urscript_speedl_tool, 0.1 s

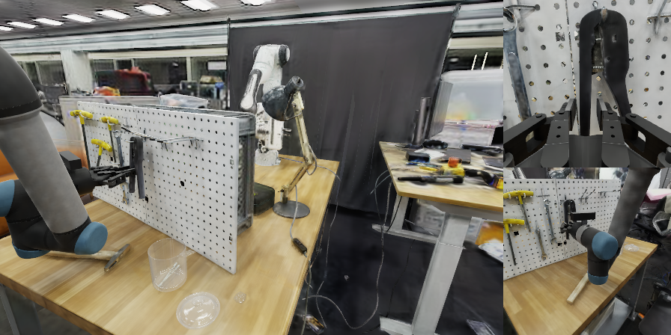R -378 250 728, 63 1 77, 77 7 -63, 26. Camera 468, 1 30 95, 100 -2 0

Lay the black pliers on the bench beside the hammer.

speedl(in_tool([0.002, 0.000, 0.007, 0.00, 0.00, 0.00]), a=5)
rq_move(178)
